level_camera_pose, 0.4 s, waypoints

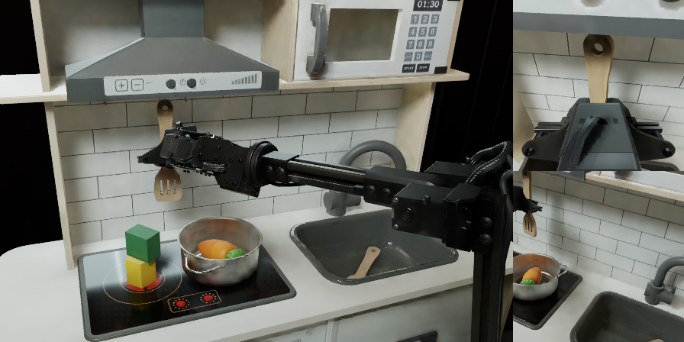R -116 255 644, -44 34 83, 88 -1 47, 17. Camera 418, 1 39 92, 100 -4 0
R471564411456534583588499547017

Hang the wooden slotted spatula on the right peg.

R475564413452534581586500551000
